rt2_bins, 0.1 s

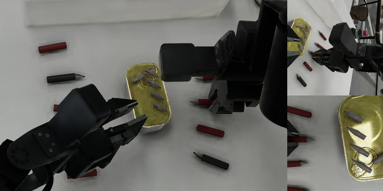R 464 -121 14, 0 0 -100, 100 -5 0, 11. L 416 41 99, 44 -79 -43, -87 -48 0, 17. Camera 179 175 856, 33 -19 -93, -8 -98 17

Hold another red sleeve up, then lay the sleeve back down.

0 128 128 128 128 127 128 255 128 128 128 128 128 128 212
